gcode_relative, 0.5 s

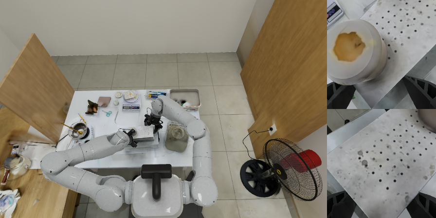R 450 69 134, -28 32 -90, 64 77 8, 60. L 382 199 135, 45 -11 -89, -62 -76 -22, 61. Camera -128 -46 1293, 54 2 -84, 0 -100 -2

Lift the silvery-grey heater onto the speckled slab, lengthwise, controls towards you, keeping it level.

T1 G91 G1 X0.1 Y-0.2 Z0.2 A0.0 B0.3 C-0.2 S41.7
T2 G91 G1 X0.5 Y-0.1 Z0.4 A0.1 B0.1 C-0.2 S42.3
